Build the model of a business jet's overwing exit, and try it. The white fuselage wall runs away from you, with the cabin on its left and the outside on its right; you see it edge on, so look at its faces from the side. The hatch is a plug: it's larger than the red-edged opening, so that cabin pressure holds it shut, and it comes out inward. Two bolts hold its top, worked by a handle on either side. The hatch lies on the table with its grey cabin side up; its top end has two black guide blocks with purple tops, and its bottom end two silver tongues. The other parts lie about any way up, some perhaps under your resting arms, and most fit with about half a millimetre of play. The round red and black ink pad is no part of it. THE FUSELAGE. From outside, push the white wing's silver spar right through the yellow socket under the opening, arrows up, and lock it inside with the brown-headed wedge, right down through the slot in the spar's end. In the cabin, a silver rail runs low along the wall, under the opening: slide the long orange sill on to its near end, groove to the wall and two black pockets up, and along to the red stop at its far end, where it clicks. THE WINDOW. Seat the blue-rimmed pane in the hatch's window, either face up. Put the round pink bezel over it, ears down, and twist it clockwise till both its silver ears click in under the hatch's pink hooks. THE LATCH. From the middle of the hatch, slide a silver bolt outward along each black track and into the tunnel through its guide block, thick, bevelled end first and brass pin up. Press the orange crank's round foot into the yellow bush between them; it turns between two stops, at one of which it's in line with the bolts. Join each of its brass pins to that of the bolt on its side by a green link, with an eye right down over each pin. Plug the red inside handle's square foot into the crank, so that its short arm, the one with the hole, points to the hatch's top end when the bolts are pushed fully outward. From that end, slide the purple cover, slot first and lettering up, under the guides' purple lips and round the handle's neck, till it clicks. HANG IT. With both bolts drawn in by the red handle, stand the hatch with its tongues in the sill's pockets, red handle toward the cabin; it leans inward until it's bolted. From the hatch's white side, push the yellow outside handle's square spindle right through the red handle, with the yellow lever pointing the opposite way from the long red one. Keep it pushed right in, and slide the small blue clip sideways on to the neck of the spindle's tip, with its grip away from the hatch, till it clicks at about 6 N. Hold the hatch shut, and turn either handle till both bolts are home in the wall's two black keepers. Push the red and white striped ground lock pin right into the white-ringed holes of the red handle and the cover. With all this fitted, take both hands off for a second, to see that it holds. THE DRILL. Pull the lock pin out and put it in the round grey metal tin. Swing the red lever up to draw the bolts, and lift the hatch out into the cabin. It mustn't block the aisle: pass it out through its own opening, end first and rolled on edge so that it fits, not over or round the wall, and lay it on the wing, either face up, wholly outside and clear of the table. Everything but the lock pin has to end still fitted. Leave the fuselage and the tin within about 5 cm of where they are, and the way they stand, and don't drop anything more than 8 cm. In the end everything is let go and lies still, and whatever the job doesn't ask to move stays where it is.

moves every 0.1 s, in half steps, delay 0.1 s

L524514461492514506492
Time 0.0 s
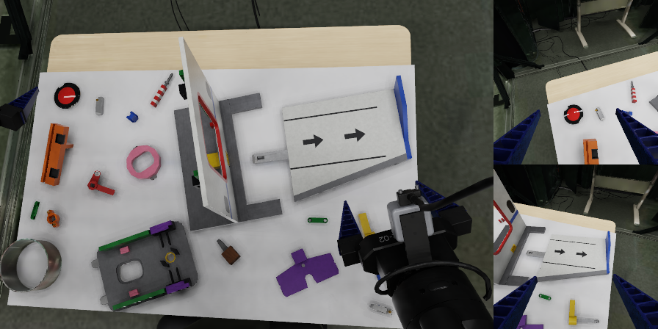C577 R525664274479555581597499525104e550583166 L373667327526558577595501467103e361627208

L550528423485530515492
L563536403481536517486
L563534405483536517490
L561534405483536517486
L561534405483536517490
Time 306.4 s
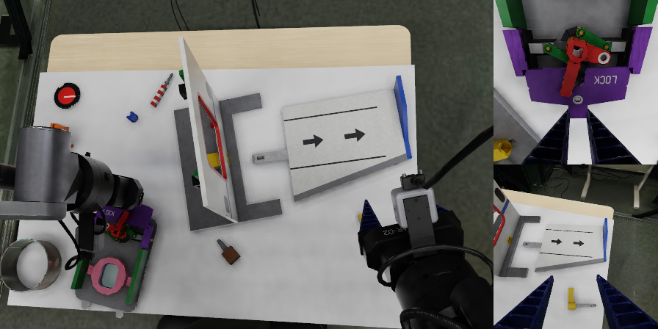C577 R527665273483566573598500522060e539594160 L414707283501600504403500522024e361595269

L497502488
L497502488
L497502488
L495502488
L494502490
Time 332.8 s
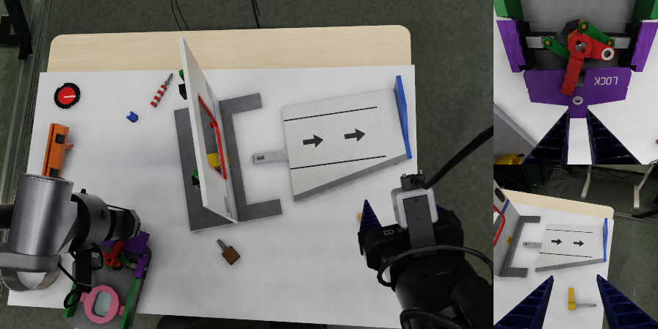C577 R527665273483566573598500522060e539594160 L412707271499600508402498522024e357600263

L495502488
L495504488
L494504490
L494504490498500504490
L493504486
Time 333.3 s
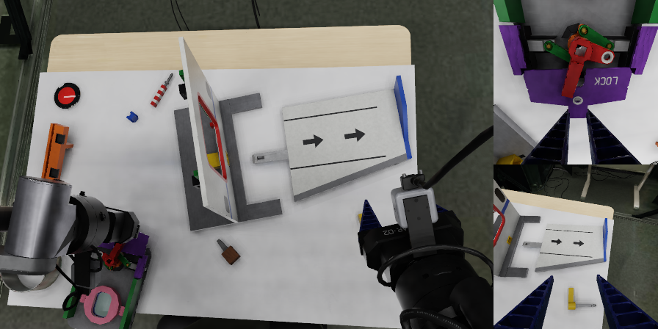C577 R527665273483566573598500522060e539594160 L412707270499600508402498522024e357600263

L495502486
L495502486
L495504486
L495504488
L496502492
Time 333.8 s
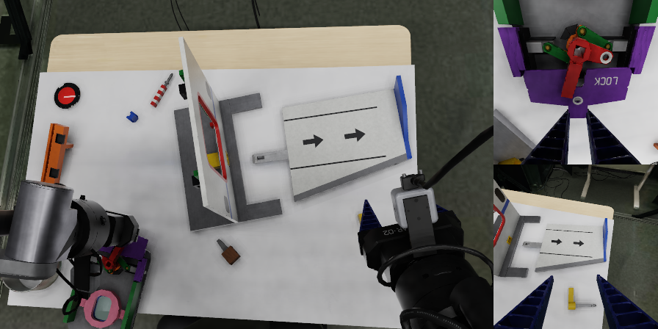C577 R527665273483566573598500522060e539594160 L412707268498600508402497522023e357601262

L496502492
L494504494
L494504494
L496504494
L496502496
L496502496
L496502496
L496502496
L496502496
L496502496
L496502496
L498502496
L498502498
hold
L500500500
L502500500502500498490
L502500500502500498514
L500500500500500500506
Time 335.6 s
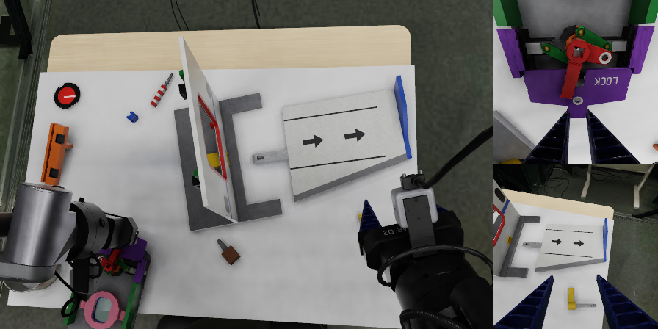C577 R527665273483566573598500522060e539594160 L412707268499600508402497522024e357601262

hold
L502498504
L504498504
L504498504
L504498504
L504498504
L504498504
L504498504
L504500504
hold
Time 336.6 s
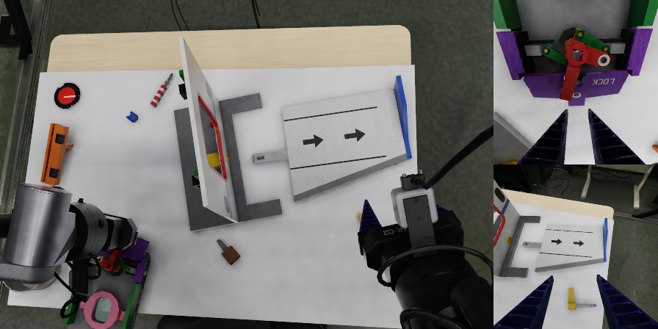C577 R527665273483566573598500522060e539594160 L411708267498600508402497522029e356601262

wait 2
L502476500
L502452498
L502448496500512500505
L500456492500526500505
L497468488498542500513
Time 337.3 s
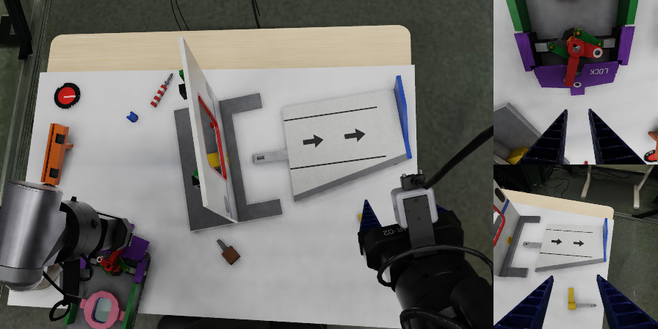C577 R527665273483566573598500522060e539594160 L412700267499600508404497528032e355597264

L495478484496552502511
L495488488498556502516
L495494488498556502511e490490497
L495498488498554502516e488498493
L497500484496552502511
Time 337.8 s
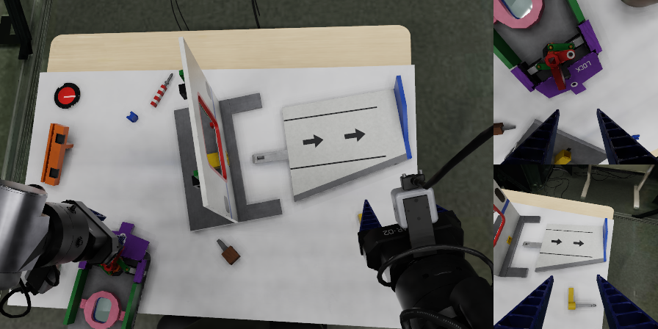C577 R527665273483566573598500522060e539594160 L412695264501600507429496570055e353591266

L497500484496554502517
L495500488498556502512e494494498
L495500488498556502517e492502492
L495502486496552502511
L497506486496554502516
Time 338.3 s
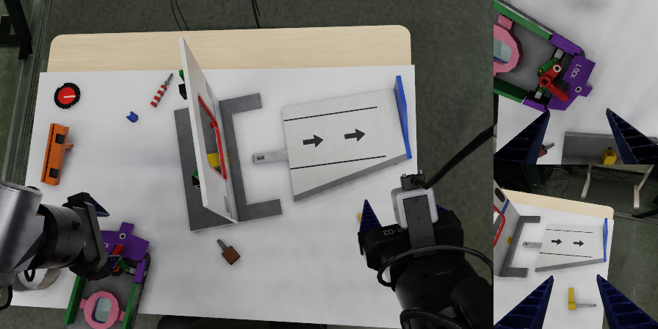C577 R527665273483566573598500522060e539594160 L411696260501600504468497595078e352589266

L495510488498554502511e500506498
L495518486498554502516e497518490
L495524484496552502511
L498516492498530502506
L498506498500508500500e498506496
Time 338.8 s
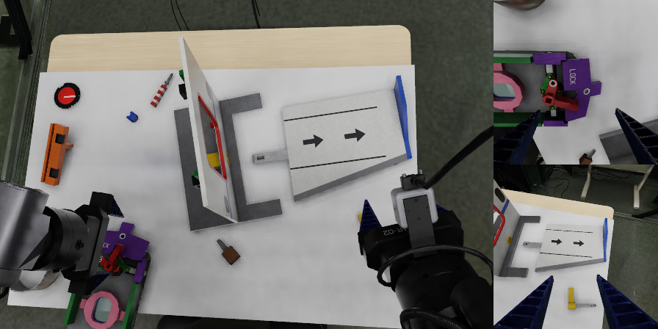C577 R527665273483566573598500522060e539594160 L411699256501600501520499598103e354590267

Le494506492
L496502498
hold
hold
hold
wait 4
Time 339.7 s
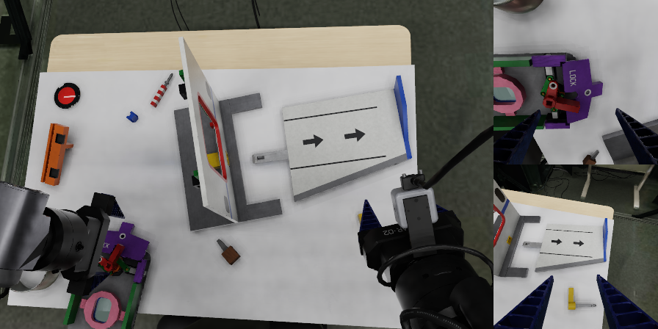C577 R527665273483566573598500522060e539594160 L411699256501600501522499598103e354591266

L500504500
L500510498
L500514496
L502514492e491528478
L502516492e489530475
L502516494
L500514498
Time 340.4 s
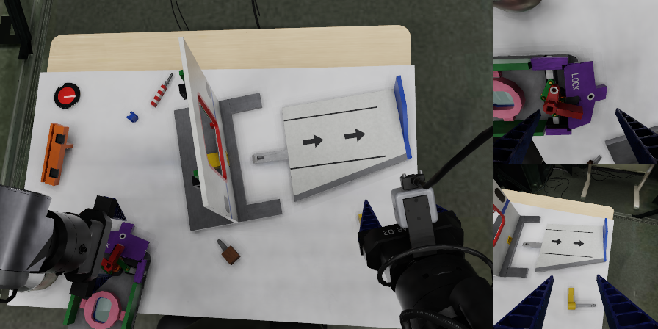C577 R527665273483566573598500522060e539594160 L410703255501600501522499598103e352595263

L502514494
L502514494
L502514492e497520484
L502514492e495520482
L502514492
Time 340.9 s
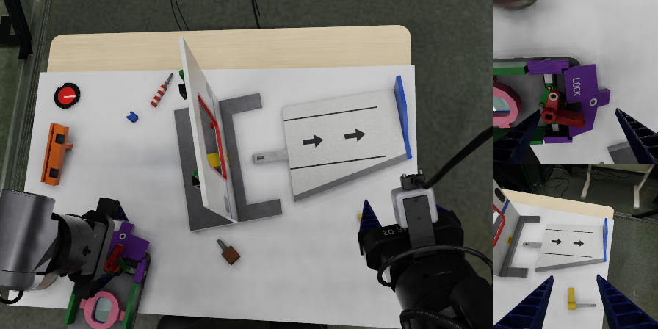C577 R527665273483566573598500522060e539594160 L410706255501600501522499597103e352598261

L504512498
L504512498
L504510498
L502510498
L502508496
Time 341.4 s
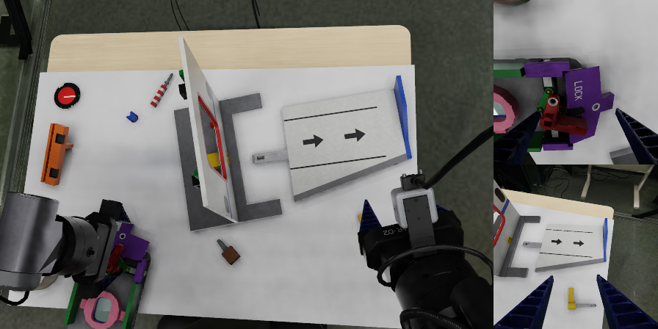C577 R527665273483566573598500522060e539594160 L410709255501600501522499598103e352600260

L500500500
hold
L500498500
hold
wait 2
L500500500500500500460
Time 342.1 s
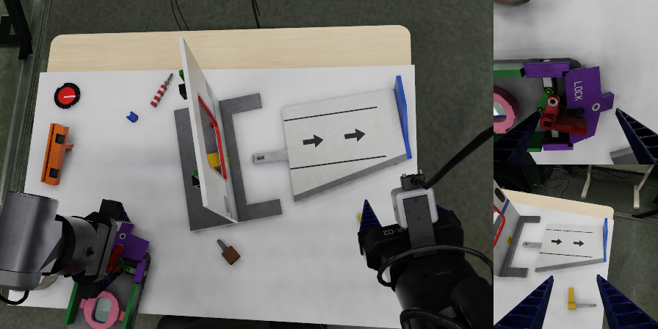C577 R527665273483566573598500522060e539594160 L410709255501600501522499598103e352600260

L500500500500500500460
L500500500500500500460
L502500500500500500460
L500502498500500500460
L500502500500500500460
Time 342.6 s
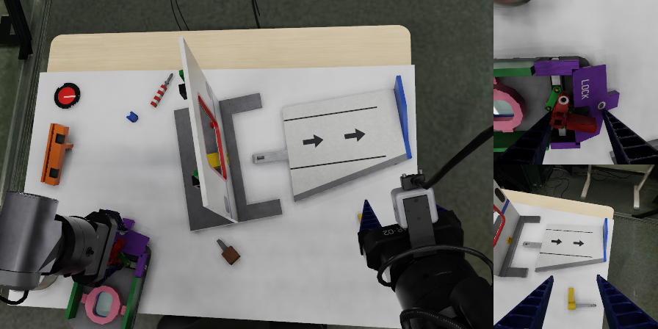C577 R527665273483566573598500522060e539594160 L410708255501600501522499598067e352600260

L500502500500500500460
hold
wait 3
L500502500500500500514
L500502500500500500508
L500502500500500500506
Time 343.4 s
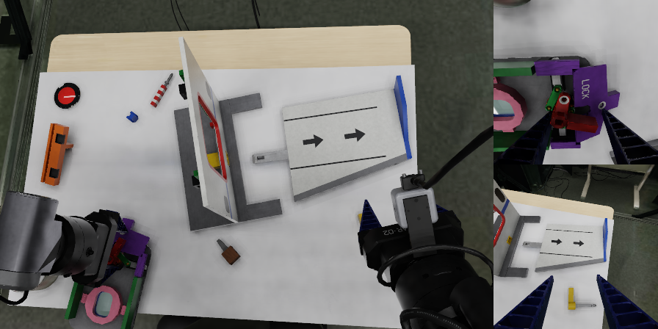C577 R527665273483566573598500522060e539594160 L410708255501600501522499598070e352600260

hold
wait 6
L500474500
L500450500
L503446510500488502500
L505458516498478504500
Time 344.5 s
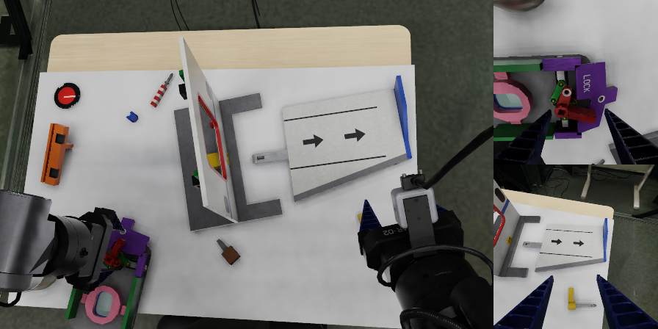C577 R527665273483566573598500522060e539594160 L410703254500600500520500598074e351597261

L503474518496466508495
L501484520495454510495
L505492520493450510493
L503494524493450510500
L503496524495450510494
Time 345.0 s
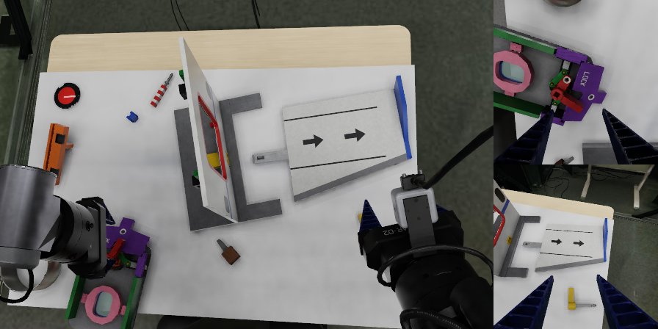C577 R527665273483566573598500522060e539594160 L411698258493600494484505599067e354597263

L503496524495450512500
L503496520493452512495
L503494522493450510500
L501494524493450510495e519486521
L503496524493450510500e523482525
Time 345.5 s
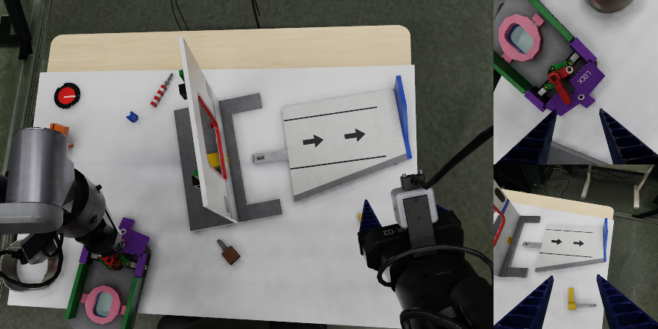C577 R527665273483566573598500522060e539594160 L411697263488598482441508581059e358599264

L501496528495452512494
L501496522495450512500
L503494524495450512494
L505494524493450510500e519484519
L505494524493450510494e517480521
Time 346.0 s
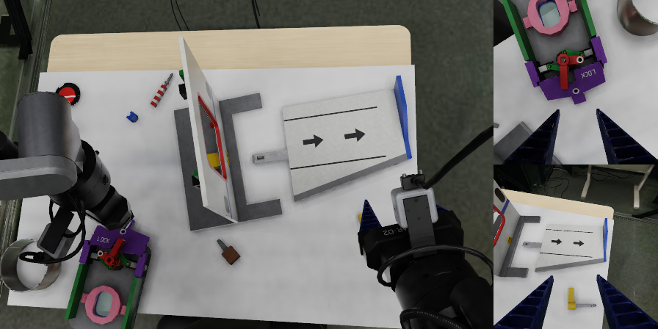C577 R527665273483566573598500522060e539594160 L412697268489595470411504546050e362598268

L499494528495452512500
L501498514496472506500
L500498508500492502500
hold
hold
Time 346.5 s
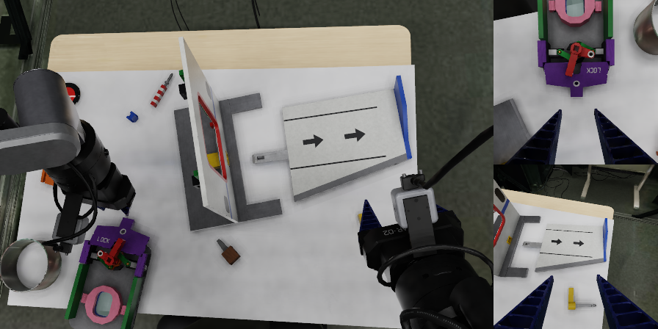C577 R527665273483566573598500522060e539594160 L412696272492593465402500521046e365596270

L502522494500500500495
L499544490500500500495
L495538488
L496532492500500500495
L500532494500500498495e512506501
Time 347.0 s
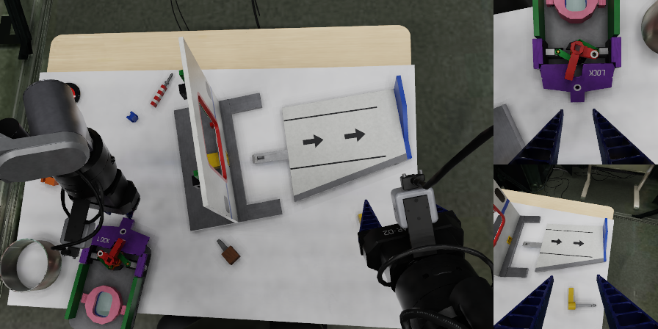C577 R527665273483566573598500522060e539594160 L412702271492593465402500521040e367599269

L497534488e512506501
L494520498
L498516498
L498516494
L498516492
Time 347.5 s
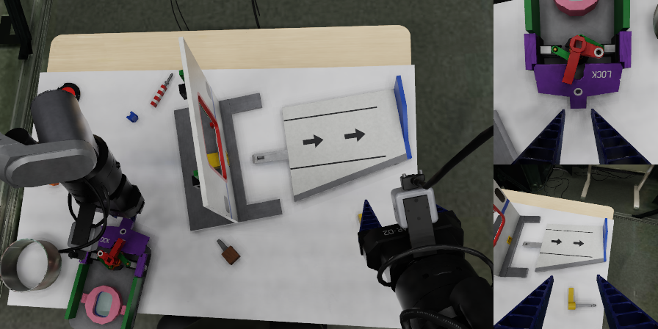C577 R527665273483566573598500522060e539594160 L412708269493593465402500521037e369601269

L498514494
L498514494
L498516492
L498512494
L498506496
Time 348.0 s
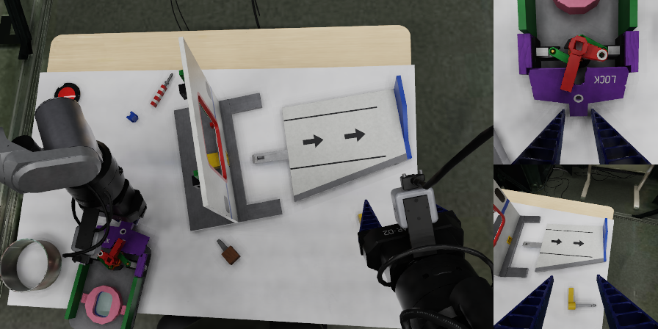C577 R527665273483566573598500522060e539594160 L412712268493593465402500521037e369603268

hold
hold
hold
L500502500500500500464
L500502500500500500464
L500500498500500500478
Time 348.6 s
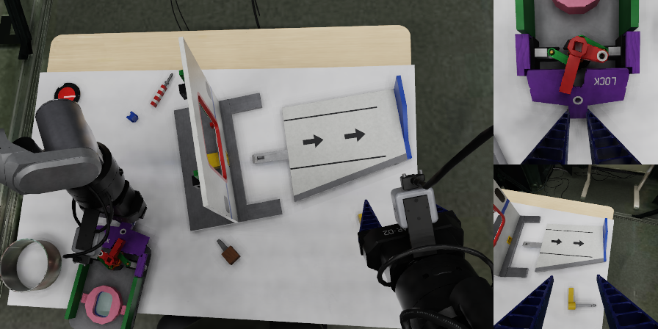C577 R527665273483566573598500522060e539594160 L411712268493593465402500521024e369603268

L500500498500500500478
L500500500500500500478
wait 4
L500496500508500500490
L500494504516498497490
L500490502518498495490
L500490500516498495490
L502490498516500495490
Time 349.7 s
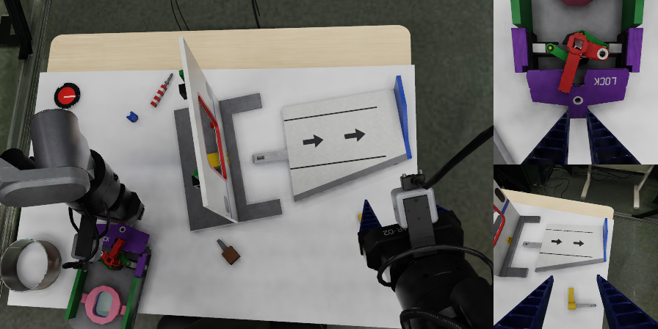C577 R527665273483566573598500522060e539594160 L411711269494596474402500519023e365601267

L502490500516502495490
L502490498516502495490
L502490498516500495490
L502490496514500497490
L502490498516500497490
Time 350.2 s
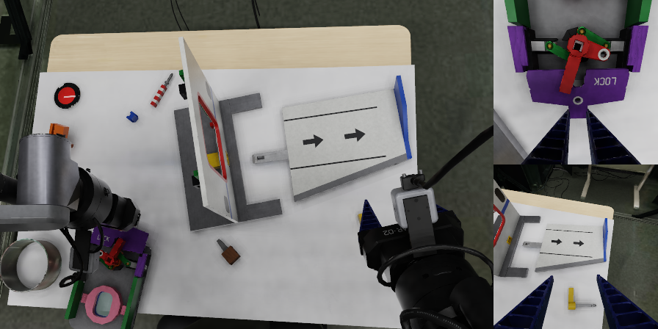C577 R527665273483566573598500522060e539594160 L412709270498600490402500519023e359599265

L500490500518500495490
L498490496516502495490
L500494494508502498490
L500498494
hold
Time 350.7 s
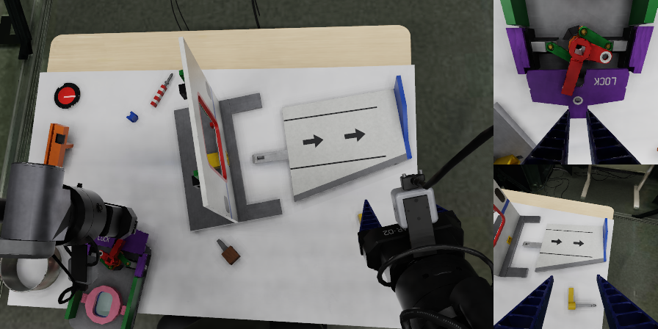C577 R527665273483566573598500522060e539594160 L412707270501600502402501520023e355600262

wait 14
L500502500
L498504500
hold
hold
hold
hold
hold
hold
hold
hold
hold
hold
L500500500502500502490
L500500500502500504490
hold
hold
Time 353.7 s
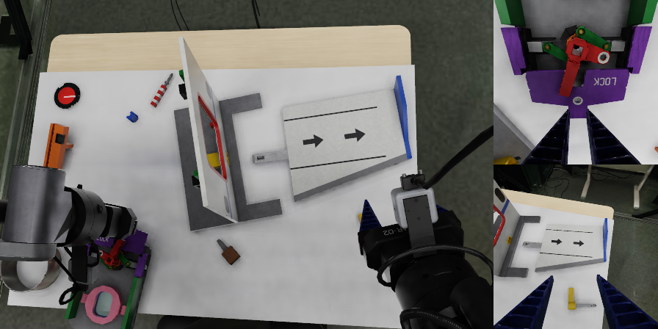C577 R527665273483566573598500522060e539594160 L411707270500600503402499520023e355600262

hold
hold
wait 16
L500500498
L500500496
L500500494498500498490
